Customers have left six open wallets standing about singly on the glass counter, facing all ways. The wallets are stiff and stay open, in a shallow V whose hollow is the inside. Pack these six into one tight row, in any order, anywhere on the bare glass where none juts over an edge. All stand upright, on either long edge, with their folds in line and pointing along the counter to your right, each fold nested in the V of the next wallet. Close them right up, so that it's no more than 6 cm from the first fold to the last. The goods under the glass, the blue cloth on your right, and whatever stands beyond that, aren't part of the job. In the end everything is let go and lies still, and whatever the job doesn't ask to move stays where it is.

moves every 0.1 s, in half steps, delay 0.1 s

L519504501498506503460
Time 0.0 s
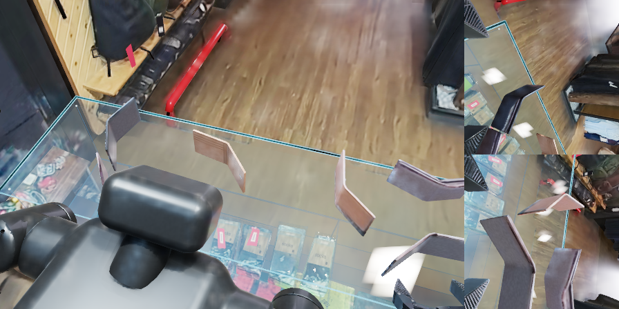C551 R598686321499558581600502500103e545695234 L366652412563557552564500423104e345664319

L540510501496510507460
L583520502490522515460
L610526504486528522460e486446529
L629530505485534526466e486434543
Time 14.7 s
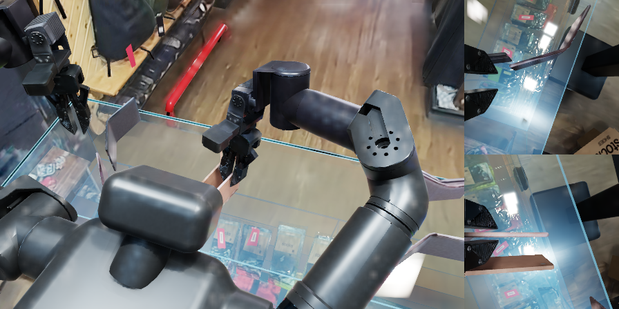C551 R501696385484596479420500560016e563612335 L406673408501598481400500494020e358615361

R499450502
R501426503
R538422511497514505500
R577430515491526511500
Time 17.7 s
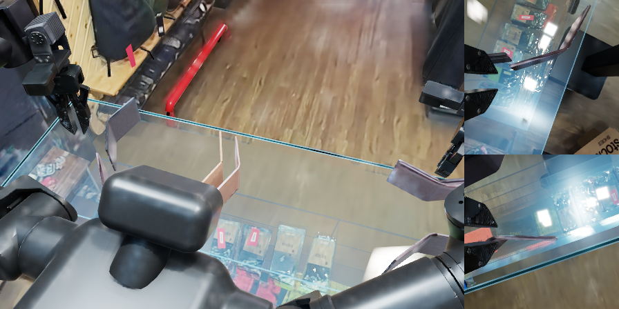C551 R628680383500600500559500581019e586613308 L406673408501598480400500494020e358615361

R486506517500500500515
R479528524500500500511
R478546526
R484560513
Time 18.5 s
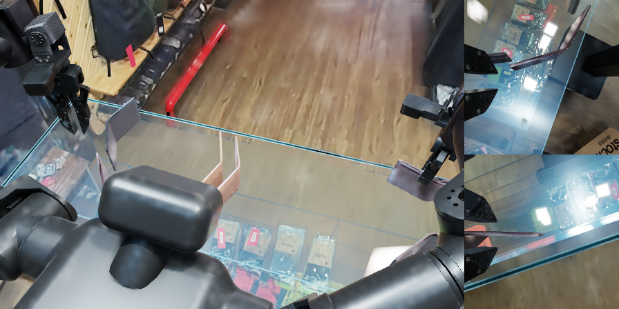C551 R625694388501600500559499581033e586617311 L406673408501598480400500494020e358615361

R498508499
hold
hold
R497500501499500502467
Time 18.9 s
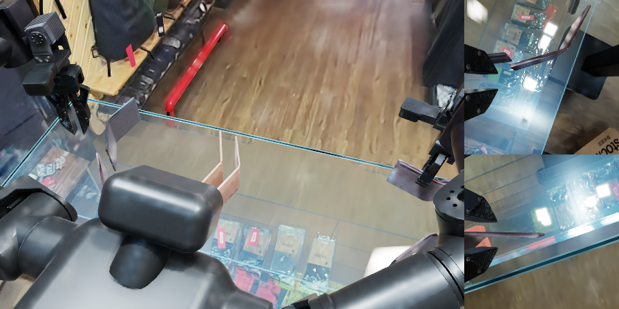C551 R625696387500600500559500581033e586618311 L406673408501598480400500494020e358615361

R499500502499500502467
R499500502500500500477
R497498501500500500495
R498490499500500500495
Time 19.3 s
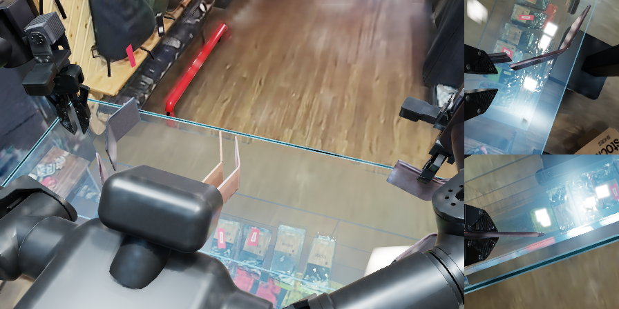C551 R625696388500600500559500581005e586619312 L406673408501598480400500494020e358615361

R500482500500500500495
R493458500500496500495
R487438501500494500495
R448446502503478499495
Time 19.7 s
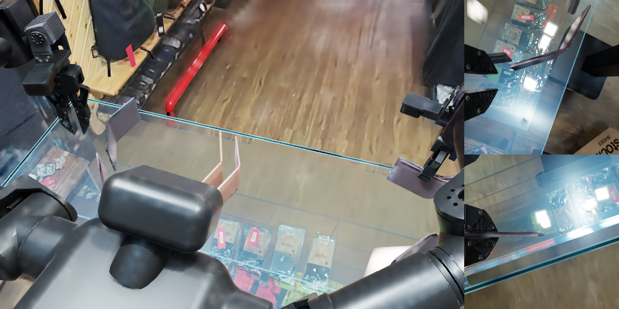C551 R624691387499600499558501581005e586616310 L406673408501598480400500494020e358615361

R410468498501462498495
R389484493500456500495
R388490495503454499495
R388494495501454498495
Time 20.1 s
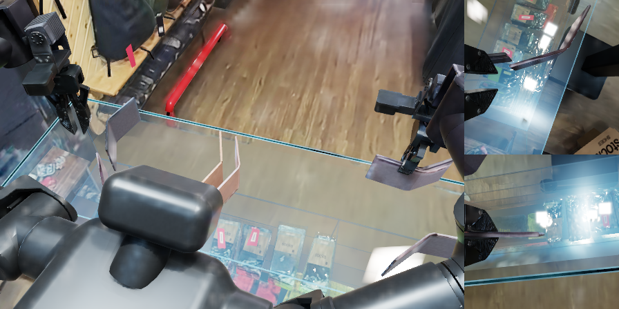C551 R605685387500600500535501594005e587610304 L406673408501598480400500494020e358615361

R386494494500454500495
R385494495500454500495
R385494495500454500495e499496497
R385496495501454498495e497498505
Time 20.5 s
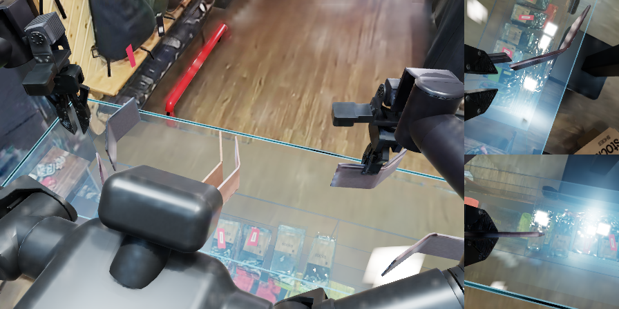C551 R582685385500600499503501600005e586607301 L406673408501598480400500494020e358615361

R382500493502454501495
R384500494500452500495
R384500494500452500495
R385500495500454500495
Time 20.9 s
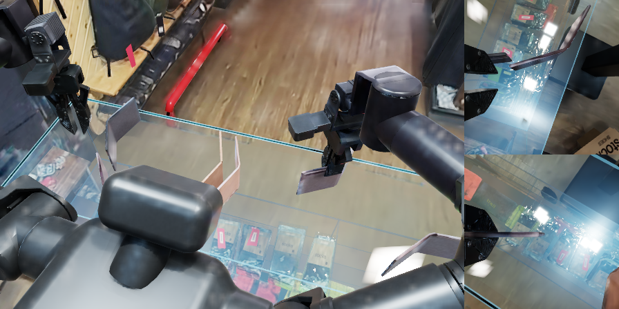C551 R558685384500600500470500595005e585606304 L406673408501598480400500494020e358615361

R386500494500454500495
R384502494500454500495
R385502493500454500495
R385504493500454500495
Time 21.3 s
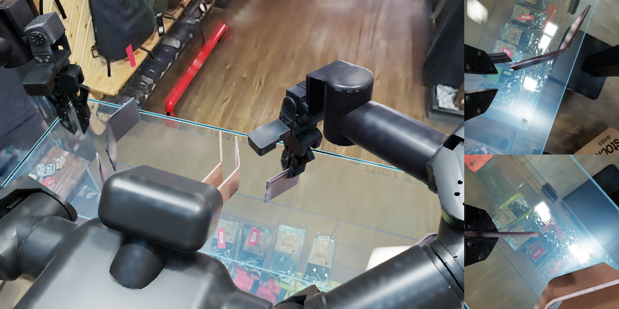C551 R538685384500600500444500583005e580603310 L406673408501598480400500494020e358615361

R386506494501454498495
R417528495499466497495e471514550
R446550498498478499495e482526541
R474552495497492501495
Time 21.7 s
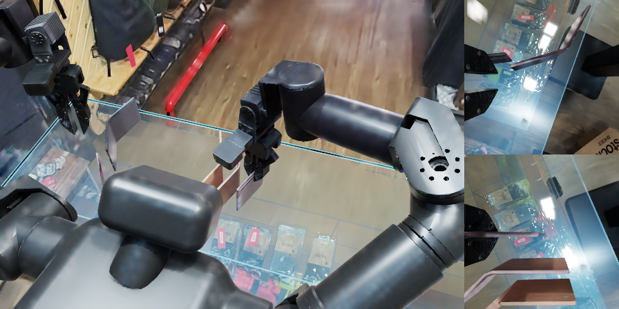C551 R515688383500600501421500562005e572603321 L406673408501598481400500494020e358615361

R492540494
R501526498
R501518498
R500508500
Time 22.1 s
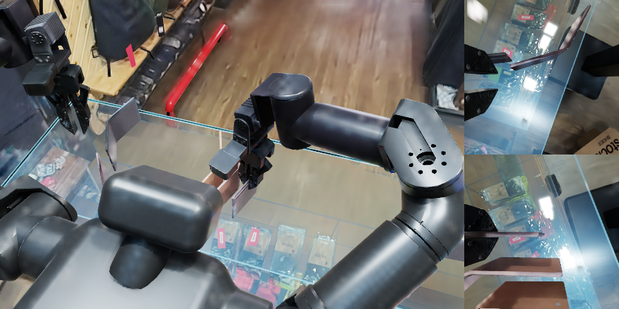C551 R513695382500600500420500560005e571606324 L406673408501598481400500494020e358615361

R501504498
hold
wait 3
R500500500500500500515
R500500500500500500515
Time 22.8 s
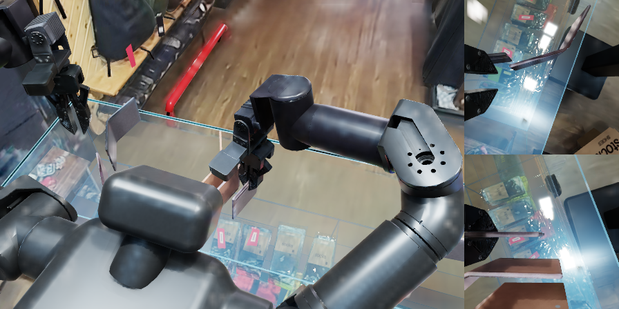C551 R513696382500600500420500560005e571606325 L406673408501598481400500494020e358615361

R500490500500500500513
R500480500500500500505
R499452502
R501428503
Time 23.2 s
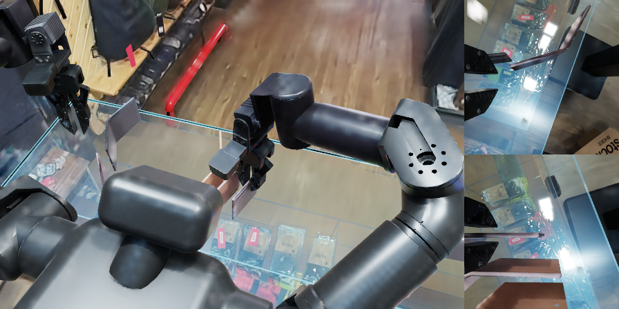C551 R513693382501600499420501560019e572605323 L406673408501598481400500494020e358615361

R538422494514510493500
R575430481526522483500
R611458463529530474500
R631484455531536468500
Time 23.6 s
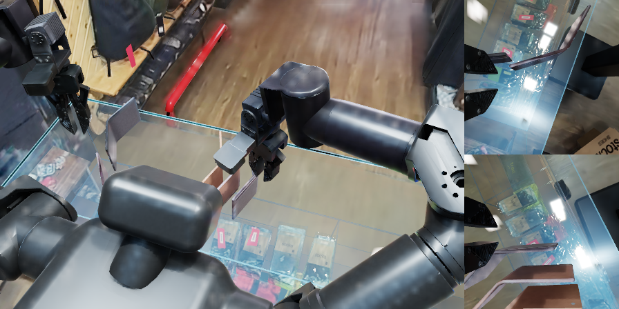C551 R524680379509599510427500569019e576599312 L406673408501598481400500494020e358615361

R636498447526538469500
R633498445520538470500e537512419
R632498446515538474500e533522428
R628502446512538479500
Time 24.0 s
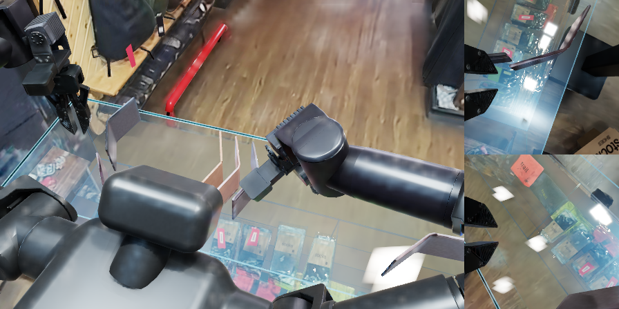C551 R553679370536591521449500586019e583598293 L406673408501598481400500494020e358615361

R634502447507540483500
R633504445503540488500
R634502447501540496500
R634502447499540502500
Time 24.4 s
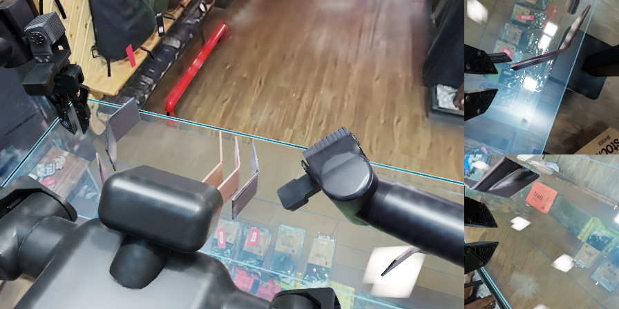C551 R580679360552585513475500597019e589604280 L406673408501598481400500494020e358615361

R636500451500542507500
R634502450502542511500e507534440
R620500457502536511500e499518454
R606494460502532511500
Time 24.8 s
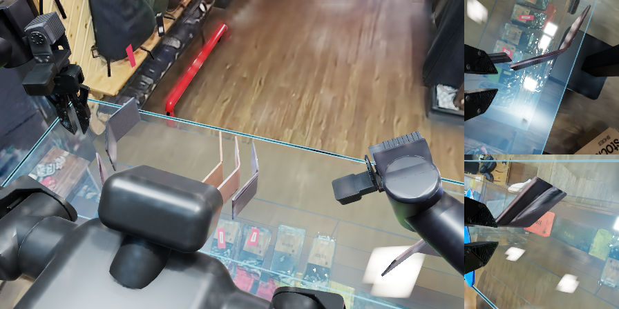C551 R607680350549587498502501600019e592613267 L406673408501598481400500494020e358615361

R574498472502524508500
R547500483503516507500e493486493
R520500492499506504500e492478497
R512492493
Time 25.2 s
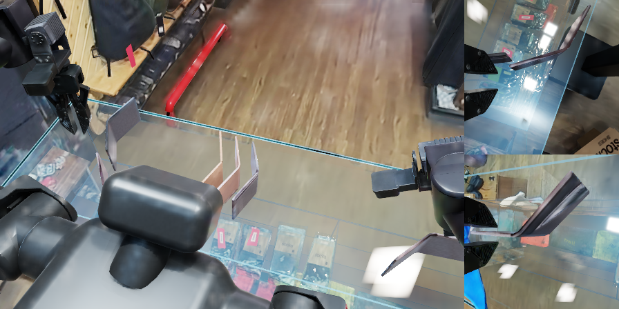C551 R620680345543590493517500599019e592614263 L406673408501598481400500494020e358615361

hold
hold
hold
hold
R508504498500500500515
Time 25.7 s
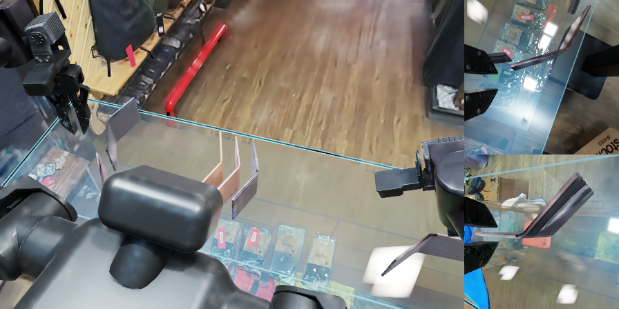C551 R621679344543590492517500599019e591613263 L406673408501598481400500494020e358615361

R516508498500500500515
R518528498500500500511
R521546497e499492504
R511562495e499494509
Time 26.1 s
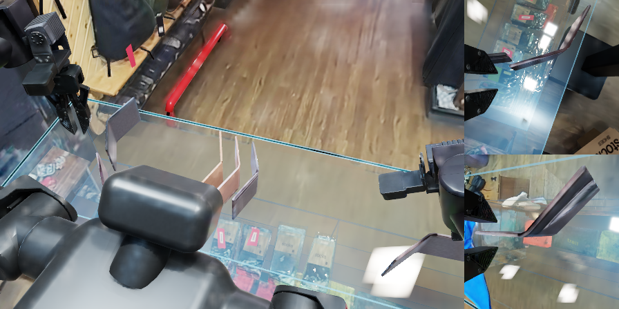C551 R624683345543590493517500599032e592614263 L406673408501598481400500494020e358615361

R506562492
R499554494
R498544496
R498522499
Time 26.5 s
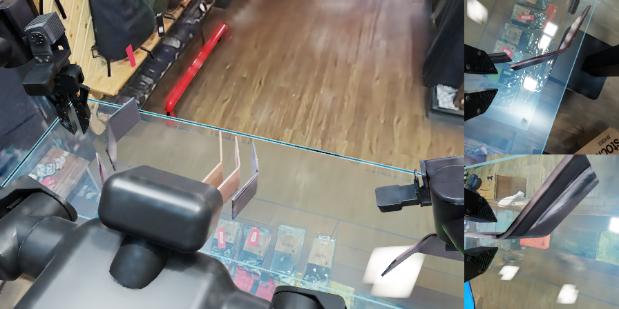C551 R626693344543590492517500599033e592614265 L406673408501598481400500494020e358615361

R497508501
hold
hold
hold
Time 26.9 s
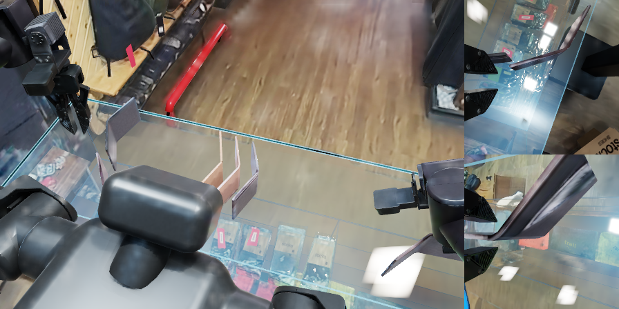C551 R625695344543590492517501599033e593615266 L406673408501598481400500494020e358615361

hold
R500500500501500498467
R500500500501500498467
R500500500500500500477
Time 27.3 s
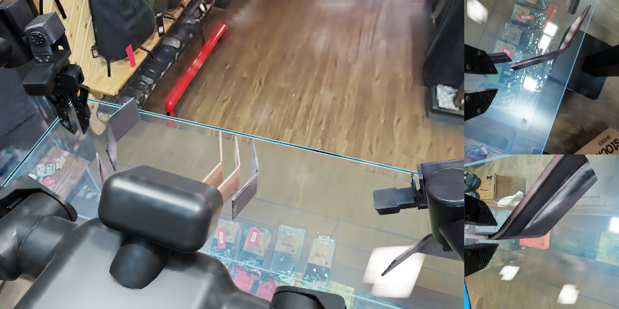C551 R625695344544590492517500599014e593615265 L406673408501598481400500494020e358615361

R500500500500500500495
R500490500500500500495
R500480500500500500495
R494456501500494500495
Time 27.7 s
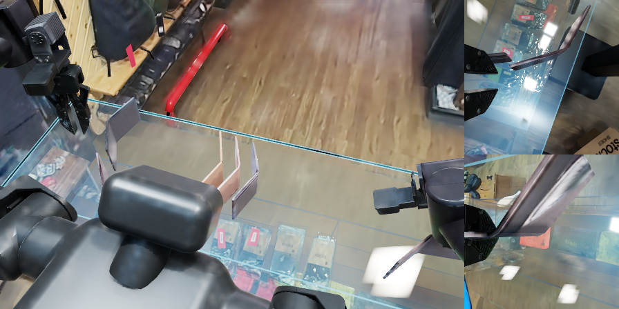C551 R625694344543590492517500599005e592615265 L406673408501598481400500494020e358615361

R491438503500486500495
R467448517503458499495
R446470524503432499495
R435486526502424501495
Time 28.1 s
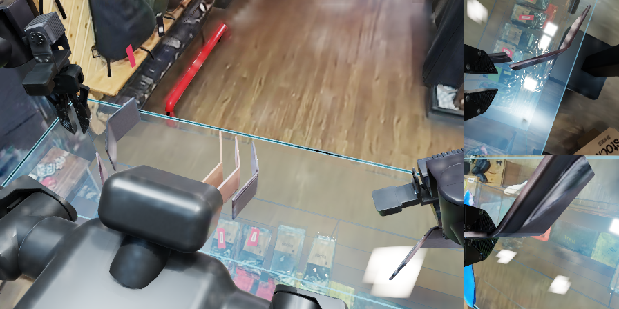C551 R620686346544590502494501600005e591613260 L406673408501598481400500494020e358615361

R438490524502424501495
R438492521501422498495
R438494521501424498495
R438494521500424500495
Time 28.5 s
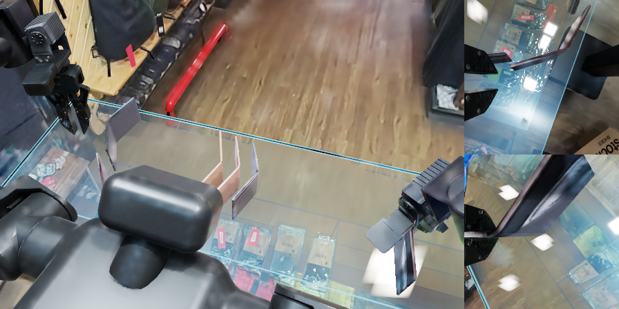C551 R605685351535590526440500580005e588612254 L406673408501598481400500494020e358615361

R437496523500424500495
R436494524501424498495
R435496526502424501495
R440496525502430501495
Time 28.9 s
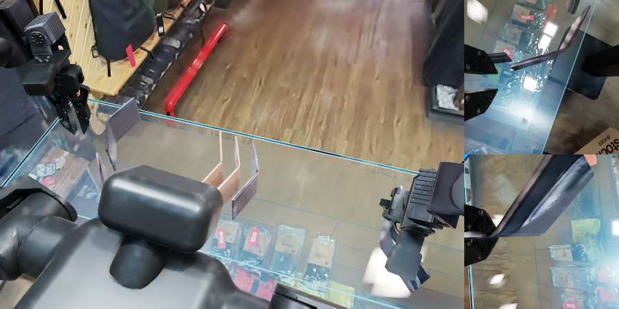C551 R591684356515590541406501533005e591616256 L406673408501598481400500494020e358615361

R445500521500436500495
R448500516497442501495
R451502513497446501495
R452502511498448499495
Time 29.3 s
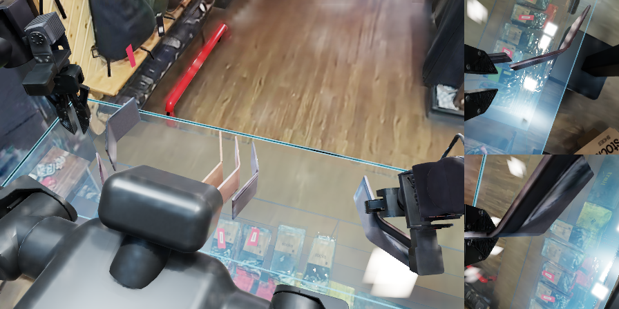C551 R580684360494590544401500487005e592617262 L406673408501598481400500494020e358615361

R450504510498448499495
R447502515500442500495
R442502514500436500495
R435504514498430499495
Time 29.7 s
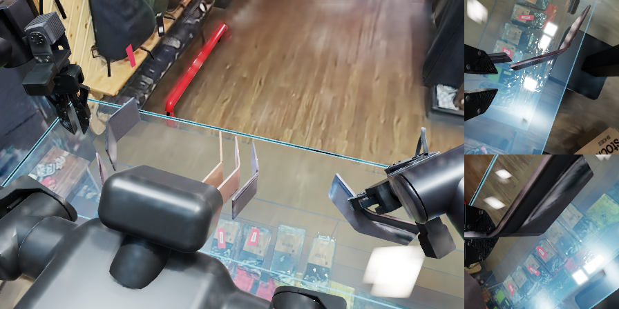C551 R570683364477590538415500448005e592614266 L406673408501598481400500494020e358615361

R432506515498426499495
R433510513498424499495
R437510515498424499495
R438510517496422499495
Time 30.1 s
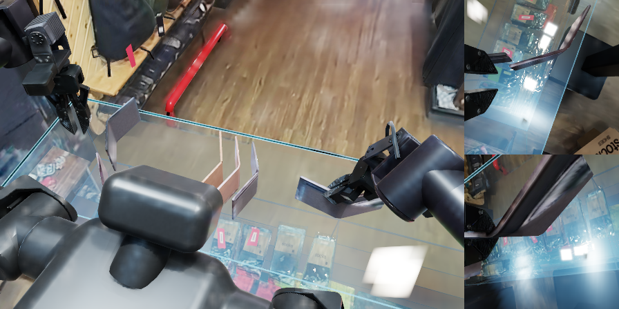C551 R555683367461589521456501410005e591609274 L406673408501598481400500494020e358615361

R437508518497422498495
R439510519498424499495
R436508520497424501495e477498607
R437508523498424499495
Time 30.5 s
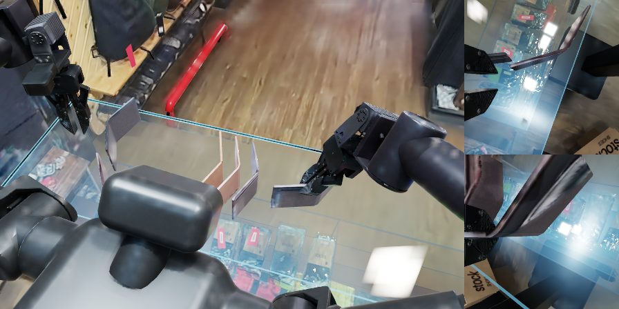C551 R544683370456590498506501400005e587603289 L406673408501598481400500494020e358615361

R433508525500422500495
R434510523499422502495
R436514524499422502495
R453534519500446500495e439514591
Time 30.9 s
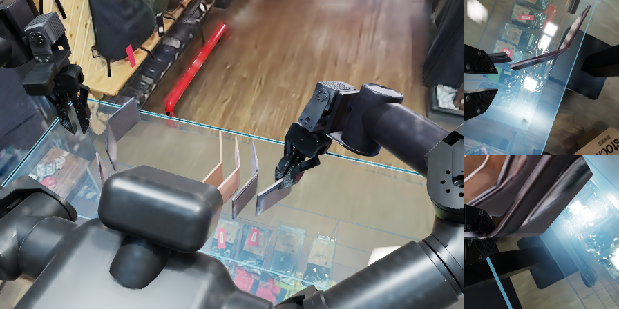C551 R529684374467590472566500425005e579606314 L406673408501598481400500494020e358615361

R469552513500470500495e452508562
R495548504498490499495
R502540501
R503526499
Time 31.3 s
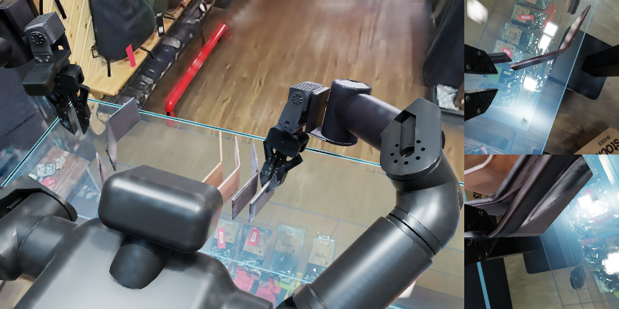C551 R524693377473590466579501439005e571609327 L406673408501598481400500494020e358615361

R500516500e484490509
R500508500e484486509
R506502502
hold
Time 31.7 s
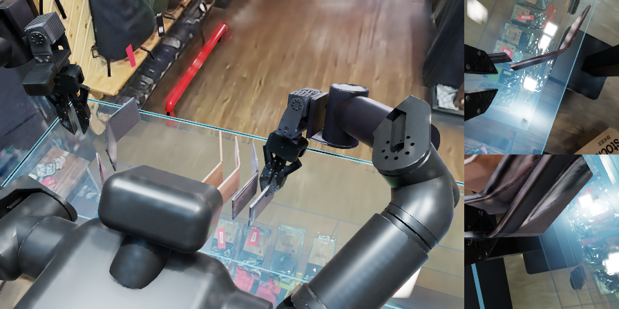C551 R524696376473590465579501439005e569608328 L406673408501598481400500494020e358615361

hold
hold
hold
R500498500501500498515 L501500498497498501514
R500498500501500498515 L502502497496498499514
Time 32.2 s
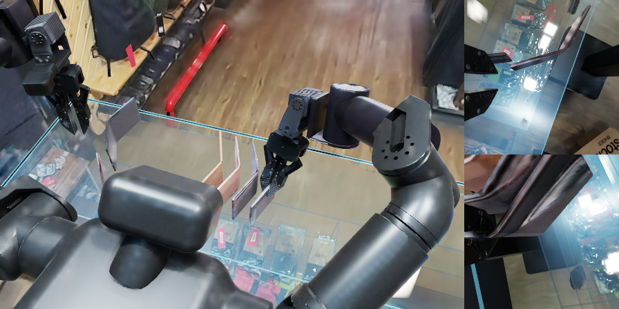C551 R524696376473590465579501439005e569608328 L406673408501598481400500494020e358615361

R500490500500500500513 L517514478484484499511
R500484500498500499505 L531524458471470497500e512468496
R502458501e483468496 L537528448466464494500e512464493
R502434501e479454488 L529526450465462496500
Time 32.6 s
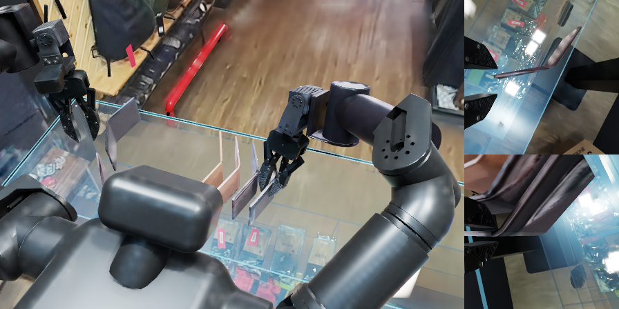C551 R524693376473589465579500439019e569606327 L411676402509594467402502479033e359612361

R537426491502514497500 L524520461473474494500
R565426481501530498500 L517514475484484494500e507482497
R602450467501550498500 L508506488493492496500e514470497
R622474458501560498500e549462384 L496502495
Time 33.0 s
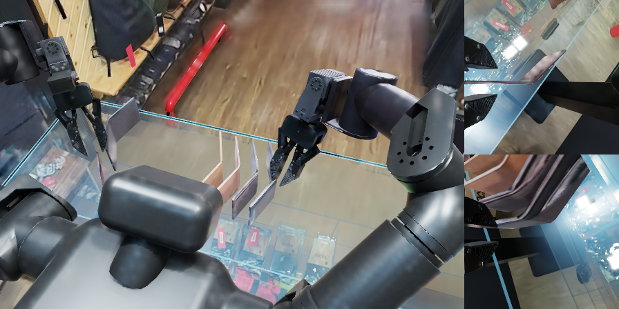C551 R532679374468590469569500428019e571598317 L416679395520587454408501462034e360609360

R633486449500564500500e542472379
R631486451501564498500
R629484451500564500500 Le518474505
R628484453502562501500 Le521470504
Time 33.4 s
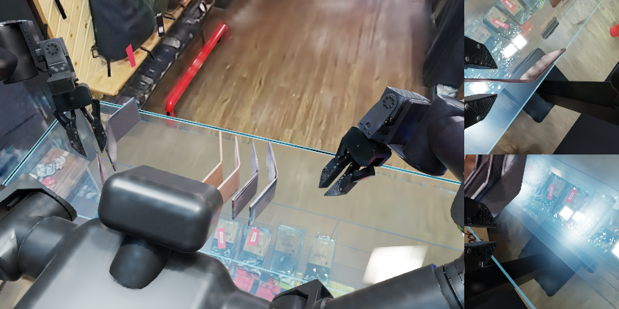C551 R558676365458590487530500405019e580593293 L416679395520586454408501462034e361607360

R628484453502562501500 L494502501
R626484452500562500500e498494417
R612486459500556500500e489488440
R601488464501548498500 Le515482503
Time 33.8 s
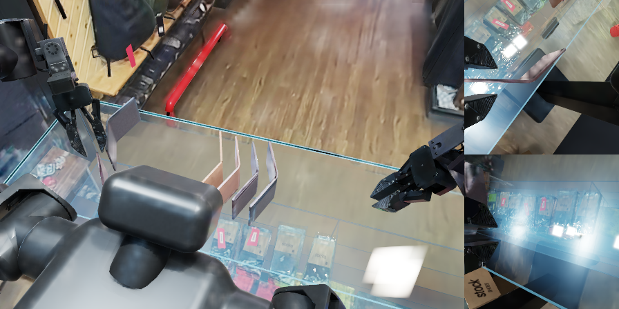C551 R583673356456590506486500401019e583594275 L416679395520587454408501462034e364603360

R567492475501532498500 Le518478505
R544496484501522498500 L496502499
R520498492500510500500
R507498497e495494504
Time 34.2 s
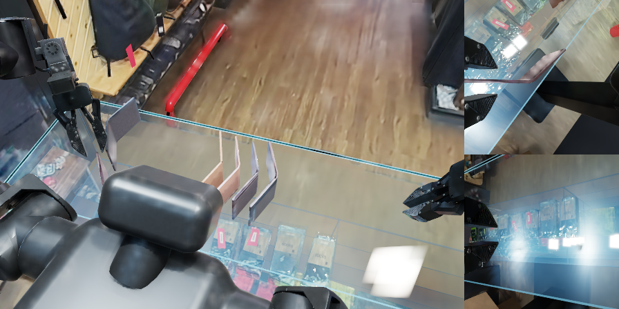C551 R596672351459590515466500406019e582593269 L416679395520587454408501462034e366601361

Re496492507
R501504498
R501504498
hold
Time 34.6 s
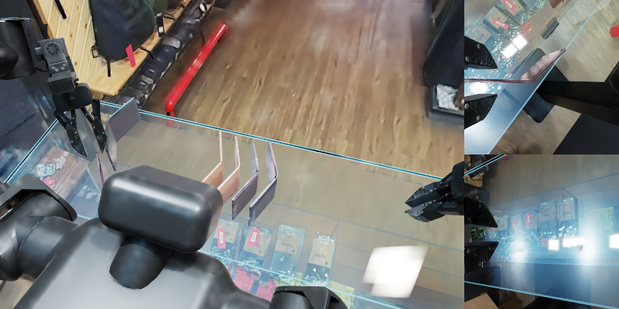C551 R597671351459590516465500406019e581593269 L416679395520587454408501462034e366600361

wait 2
L506504484
L514506468500504500500
L516524458
L519542457502504501500
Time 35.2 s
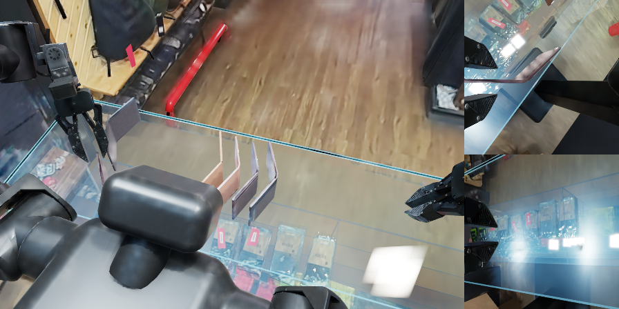C551 R597672351459590515465500406019e581593269 L418681391519586454407501463034e366600360

L509554472
L502558489
L501550496
L502538497
